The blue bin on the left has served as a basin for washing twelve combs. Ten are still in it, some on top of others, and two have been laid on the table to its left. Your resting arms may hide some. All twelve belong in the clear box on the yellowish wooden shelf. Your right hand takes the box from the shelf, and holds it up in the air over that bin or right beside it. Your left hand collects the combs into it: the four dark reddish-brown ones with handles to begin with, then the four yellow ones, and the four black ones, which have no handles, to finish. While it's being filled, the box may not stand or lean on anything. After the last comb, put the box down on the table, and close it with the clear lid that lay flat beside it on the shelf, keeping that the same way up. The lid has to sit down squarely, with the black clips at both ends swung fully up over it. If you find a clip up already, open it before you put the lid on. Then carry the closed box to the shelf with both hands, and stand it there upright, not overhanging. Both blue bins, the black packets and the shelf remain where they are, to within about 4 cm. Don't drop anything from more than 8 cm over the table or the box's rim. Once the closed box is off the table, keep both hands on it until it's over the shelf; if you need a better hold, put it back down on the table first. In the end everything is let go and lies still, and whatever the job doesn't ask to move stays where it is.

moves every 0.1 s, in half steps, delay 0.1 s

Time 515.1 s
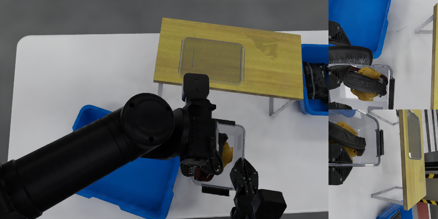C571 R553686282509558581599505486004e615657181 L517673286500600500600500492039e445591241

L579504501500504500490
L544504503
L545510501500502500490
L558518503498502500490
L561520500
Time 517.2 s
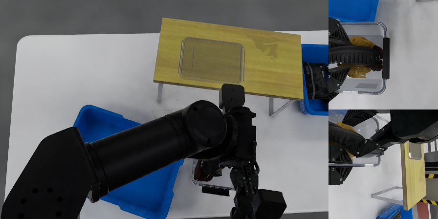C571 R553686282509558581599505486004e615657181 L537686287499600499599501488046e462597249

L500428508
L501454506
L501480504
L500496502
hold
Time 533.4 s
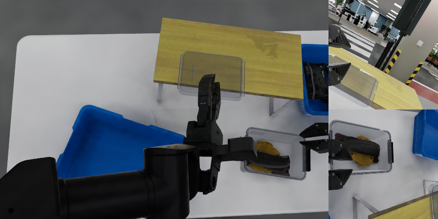C571 R599690296443582507518504598015e664615211 L531658327520516597544586476029e448598242

R532490470497498463494 L490512457521518530500
R532490470497496463490 L493524464521518530500
R532492472497498463494 L494532470519516528500
R530492473497498465500 L496540481519516528500
R525492476496498469500 L498538491517516526500e509514504
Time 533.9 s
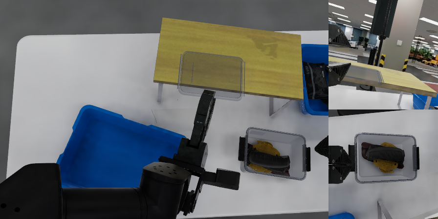C571 R608688289473596504518501598000e666609213 L530661318532505594518598489030e447597241

R516494483498498477500 L496532497511510518500e506514501
R506502489499498484500 L497532495506506511500
R503510493499498485500 L501528496504506509500
R499512496498498487500 L498526498503504507500
R501510496498498489500 L501522496503504505500
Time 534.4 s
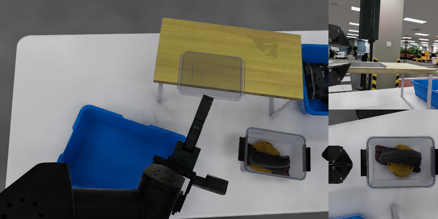C571 R612688286491600502517500599000e664608218 L529667318539501592505600497030e449599242

R503510496498498491500 L501520496503504505500
R505510497498500489500 L501522496503504507500
R505510497500500490500 L501520496501502504500
R498506498 L501514496
R498502500 L498508498
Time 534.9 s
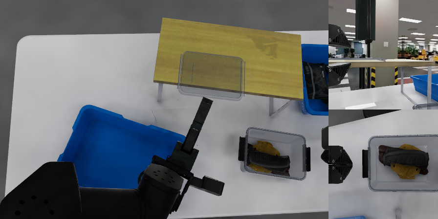C571 R613691285499600501517500599000e661608221 L530671318541500591501600500030e451601243

R500500502 L500504498
R500500500 L500504498
L500504498
L500504498
L500504498
L500504498
hold
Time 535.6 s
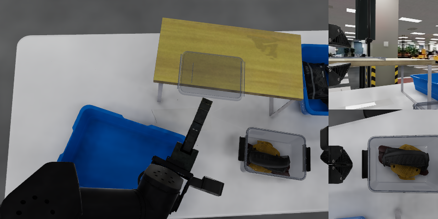C571 R612691285500600501516500599000e661608221 L529671318541500591501600499030e451601243

hold
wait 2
L506502513
L511504527
L514504533502498502500
L514504535
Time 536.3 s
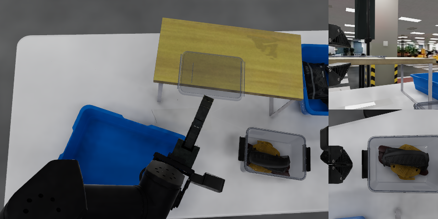C571 R612691285500600501516499599000e661608221 L531672321541500591500600500030e453602244

L513502529
L508500524
L506500513
L501500506
L500500502500500500469
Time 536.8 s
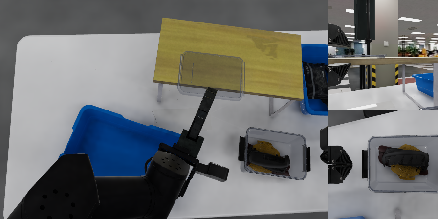C571 R612691285500600501516499599000e661608221 L533673326541500591500600500030e456603245

L500498502500500500469
L500498502500500500477
L500500500500500500493
L500500500500500500493
L500500500500500500493
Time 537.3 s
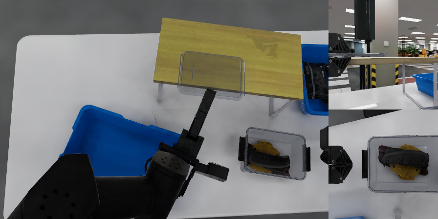C571 R612691285500600501516499599000e661608221 L533673326541500591500600500007e456603245

L500490500
L500480500
L500464502
L497454504
L498468502
L498486502e491500496
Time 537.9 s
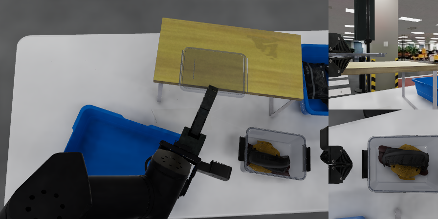C571 R612691285500600501516499599000e661608221 L533666326541500591500600500007e454599245

hold
hold
hold
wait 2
L519500477
L539500455
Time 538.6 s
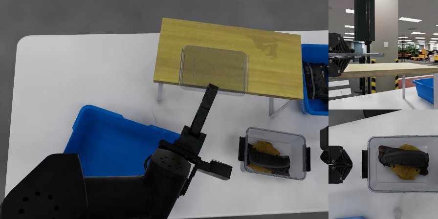C571 R612691285500600501516499599000e661608221 L533665326541500591499600501007e454599245

L556502442
L554500443498504498493
L554500443
L551500445
L554500441
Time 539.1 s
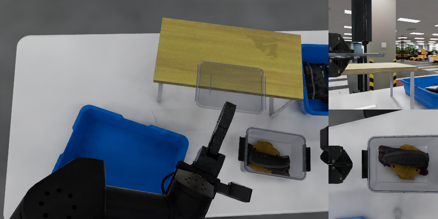C571 R612691285500600501516499599000e661608221 L544665313541500591500600500007e458604246

L552500443498504500493
L552502443
L551502445e526548493
L554506441e529556489
L550510442498502498493
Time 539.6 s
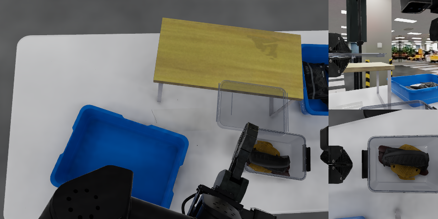C571 R612691285500600501516499599000e661608221 L557666299543500590499600500007e465612246

L547520446
L546532450
L544538452498502500493
L542540453
L539542455e533558468
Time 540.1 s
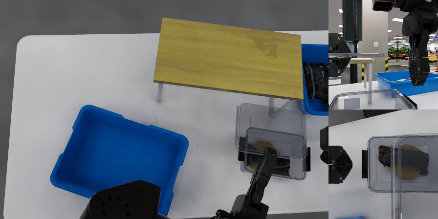C571 R612691285500600501516499599000e661608221 L568672286544500590500600500007e475625243

L539542455e529558465
L535546454498502500493
L535542458
L529538465
L524530472
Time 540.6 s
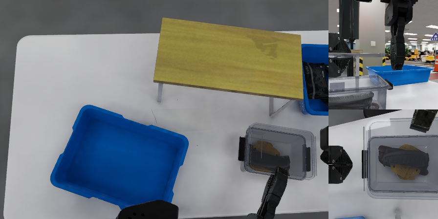C571 R612691285500600501516499599000e661608221 L577681276545500589500600500007e483636236

L513528484e505528474
L507526493e499524475
L499530494
L500522498
L502518498
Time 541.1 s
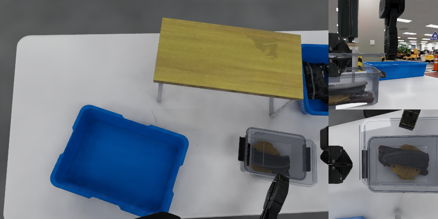C571 R612691285500600501516499599000e661608221 L580688273545500589500600500007e485641231

L503516496
L503516496
L505516495
L503510496e494512487
L503504496e492510488
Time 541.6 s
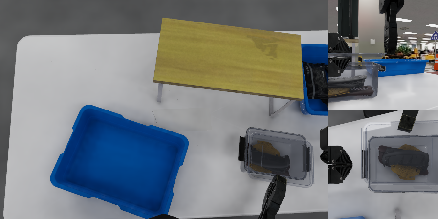C571 R612691285500600501516499599000e661608221 L580691272546499589500600500007e486643229

L498504500
hold
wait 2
L498510498
L497522495
L497526493
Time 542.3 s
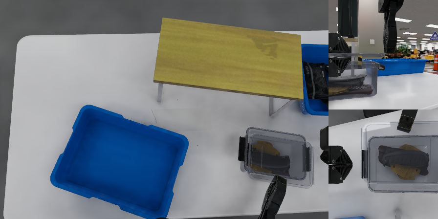C571 R612691285500600501516499599000e661608221 L580693272545500589500600500007e486644228

L501522494
L503512496
L501506496
L501504496498502502517
L501506496498502502517
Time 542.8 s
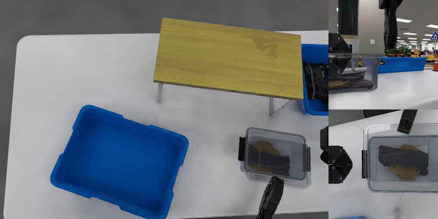C571 R612691285500600501516499599000e661608221 L580695272545499589500600500008e486645226

L498504500500502500515
L498502500500500500507
hold
hold
hold
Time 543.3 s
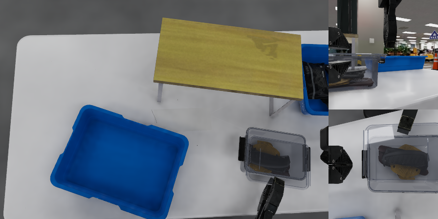C571 R612691285500600501516499599000e661608221 L580696272546500589500600500023e486645226

hold
L500500488
L497500475
L495502464e488518475
L493502464e487520473
L503508476498500502488
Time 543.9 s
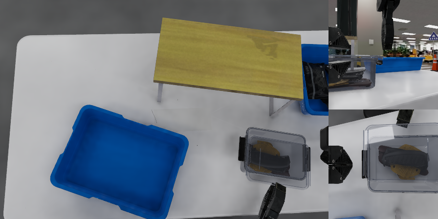C571 R612691285500600501516499599000e661608221 L579695267546499589500600501023e486647224

L514508489500500500488
L520504494500500500479
L520506492500500500484
R500508502 L513504494500500500492
R500518502 L503504496
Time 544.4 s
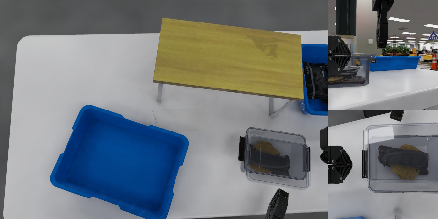C571 R613691285500600501516499599000e661609221 L583697264546500589500600500000e488649222

R498526502 L500502510
R496528499 L502502519
R496528501 L503500527e498500500
R496528501 L503498527e496502499
R488518500 L499504524
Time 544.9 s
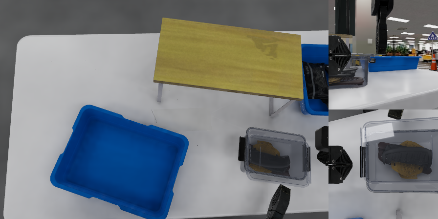C571 R613696286500600501516499599000e660610221 L584696267547500588501600500000e488648222

R480508498 L501504525
R478504500 L503500527
R479502502 L503498527
R481502502 L500498518
R481500502 L500498510
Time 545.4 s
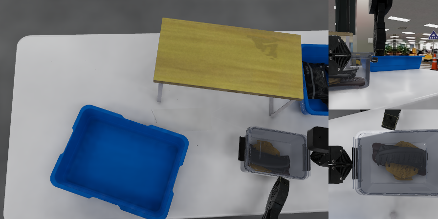C571 R608698286500600501516499599000e657612223 L585697273546500589500600500000e488648223

R483502503 L490494490e486508487
R483502503 L480490476e475512483
R487502502 L468492465490500498500
R494500501 L468488465485500495500
R509494498 L469484480477502491500
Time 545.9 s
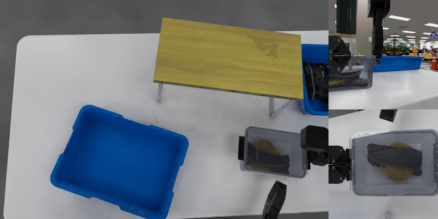C571 R606698287500600501516499599000e655613225 L581695268547502588501600497000e482648222

R519488496 L471484492472504488500
R527486495 L473480503470504486500
R527484495 L477480504472502486500
R516488499 L485484505483502493500
R504494503 L487486506485502493500
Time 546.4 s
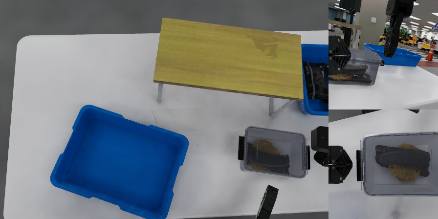C571 R611696286500600501516499599000e659610223 L574692266550519585510596473000e468643225

R496498501 L485490503481502492500
R496498501 L483488505483500493500
R496498501 L491492504491500494500
R496498501 L491494502491502494500
L487494502485502495500
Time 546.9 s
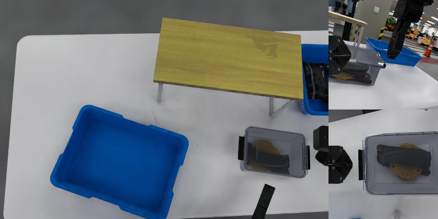C571 R611695286500600501516499599000e659610222 L571690266552527581515591460000e461639226

L485490505485500495500
L487488504487502493500
L491494502493502497500
L495496505e491500492
Le498506491
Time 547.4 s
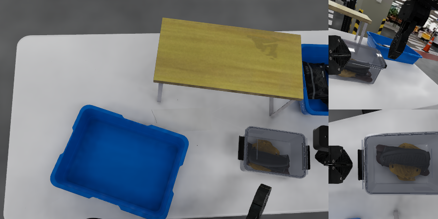C571 R611695286500600501516499599000e659610222 L569689267555533577518585451000e455635226

L496504499
L496504499
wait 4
R502498500504506513500 L484500511487500493500
R502496500507510526500 L468498520472502488500
R515498499511516529500 L457488534470502488500
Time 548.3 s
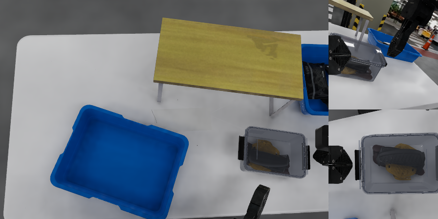C571 R610695286493600503518499598000e661610220 L567690267556538574519580444000e451634225

R513498496513516529500 L458482537472502486500
R513500494510514531500 L460488537472500486500
R515500495510514531500 L459492541470500486500
R519500496511516529500 L465492546470502486500
R519502496511516529500 L467494553472502486500
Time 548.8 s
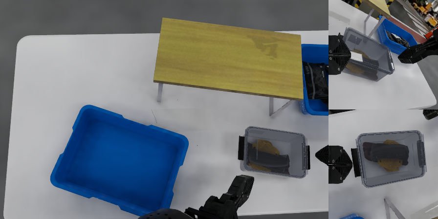C571 R610693286466593516530495595000e670609204 L557689273563551559526557422000e438623222

R519506496509516528500 L477498557472500486500
R520510494509516528500 L482502560470500488500
R519510496509514526500 L488502561472500488500
R520514494509514526500 L490500561472500486500
R515514495509514528500 L491502557470502486500
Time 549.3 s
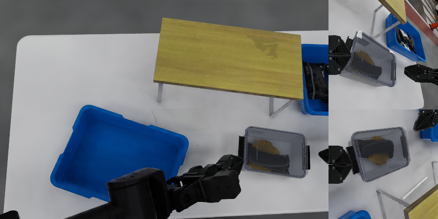C571 R610692287444577530543496590000e676604193 L553691284571557541529529409000e436619223

R514518492509514528500 L490502561470502486500
R513516494509516528500 L494510554472500488500e531520518
R510518492509516528500 L493520546472500488500e535526517
R506542489503508517500 L497538524481500492500
R504564489 L497552514
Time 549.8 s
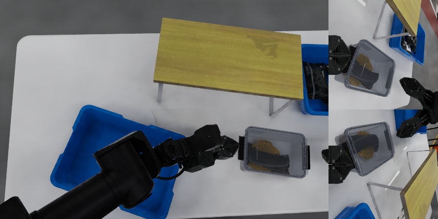C571 R612695287431557545554500584000e675608189 L551695296578558524529500404000e443623227

R499564494 L504556499
R498560498 L503560496
R496556497 L507552497
R492550498 L509546496
R484532499 L519530496
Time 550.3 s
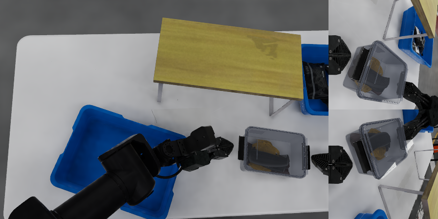C571 R611708287431557544554500584000e670619189 L552707296578558524529500404000e450629228

R478520500 L524520494
R473510501 L529506496
R469506500 L532502494
R478498498 L522494494
R491492496 L511488496
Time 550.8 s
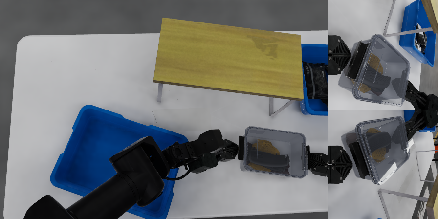C571 R606710288431557545554500584000e668622190 L557710295578558524529500404000e453631229

R503492496 L500486502
R511494496 L495484505e491500494
R513494494 L493484505e489500492
R513492494 L491484502
R513486498 L492482500
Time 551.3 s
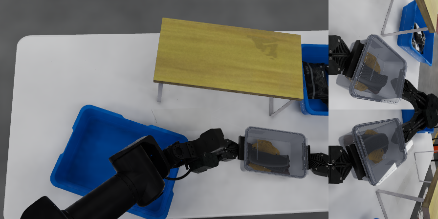C571 R606707287431557544554501584000e670620190 L557707295578558524529500404000e452631228

R511482498 L494480501
R509480498 L497474504
R507480497 L499470504
R504480499 L501470504
R504482499 L503472505
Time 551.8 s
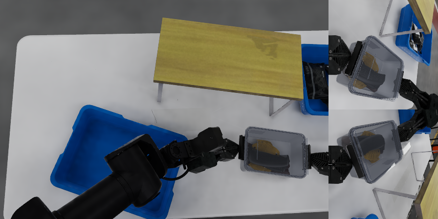C571 R607702287431557544554501584000e672616189 L555702295578558523529499404000e449629228

R504486499 L503480505
R504492499 L503484505
R500498500 L506490503
R496500499 L507492503
R494500501 L512494502
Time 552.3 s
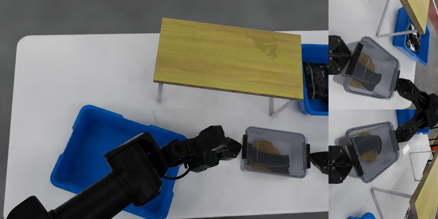C571 R607700287431557544554501584000e673614189 L556700295578558523529499404000e448627228

R489502502 L516494501
R487502502 L518494500
R482502500 L521494498
R480500498 L523494496
R480498496 L521490496
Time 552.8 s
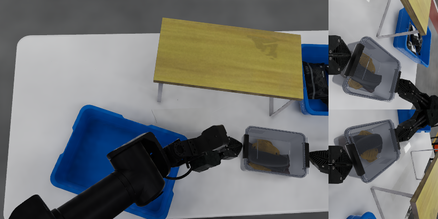C571 R607701288432558545555500583000e673614189 L556701296577559525530500405000e448628228

R480496496 L520488494
R480496496 L520488494
R481494494 L520488494
R483494495 L520488494
R483494495 L520488494
R481494494 L520488494
R481494494 L520488492
R481494494 L520486492
R479492494 L522486492
R479480494 L522472492
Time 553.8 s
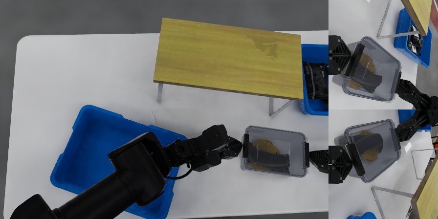C571 R606701288433559545555500583000e673614189 L557701296577559525531500405000e449627228

R481466494 L522460492
R480446496 L524434492501504494500
R482430497 L524420494501504494500
R482450497 L524438494503504494500
R482476497 L524464494503504494500
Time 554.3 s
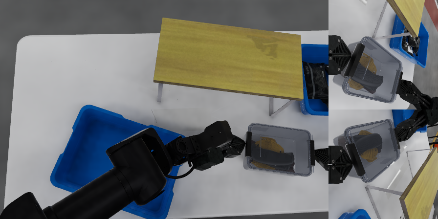C571 R606692288433559545556500583000e675608189 L556693296576560525531500405000e446624229

R481492494 L522482490501504494500
R479492494 L522484490501504494500
R479490494 L522484490501504494500
R479490494 L520484490501504494500
R479490494 L520484490499504494500
R479490494 L522484490499504496500
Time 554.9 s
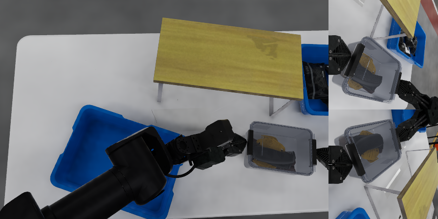C571 R606692288433559545556500583000e676607189 L557692296576559525531501405000e445624229

R481490494 L522484490501504496500
R481490494 L522482490501504494500
R483492495 L524482490501504494500
R473454501 L515444495501504494500
R466418506 L506408499501504494500
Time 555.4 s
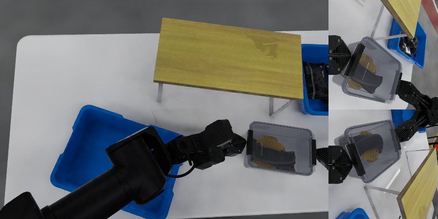C571 R606691288433559545556501583000e676606189 L556691296576560525531500405000e445623229

R462392515504494503500 L504384509503502494500
R462394515504494503500 L505384507503502494500
R463394513504494503500 L503386505503504494500
R461392513504494503500 L503386505503504494500
R461392513504494503500 L503388505501504494500
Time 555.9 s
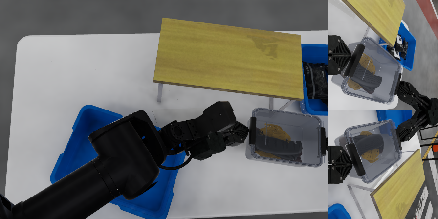C571 R601670292433559544555501584000e678596190 L552670299576560526533500406000e439614229

R460392515503494505500 L501388504501504494500e489474502
R453410534503496505500 L495406524503500494500e497482506
R449428553504500503500 L490422543503496494500
R441450564505502505500 L483458554501494496500
R446466569505504507500 L487472559501494496500
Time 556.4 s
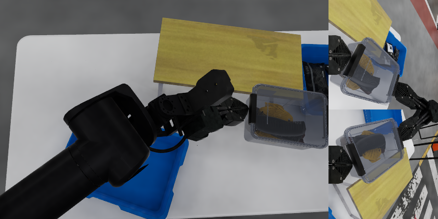C571 R595652301434560544556500583000e677598195 L545651308575559530537500407000e437608230

R455482554503504507500 L496486542501496496500
R455488552501504504500 L497484544501496496500
R452492556502504502500 L494484550501496494500
R454492548501502504500 L497482546503496494500
R452492546501502504500 L495484546501496496500
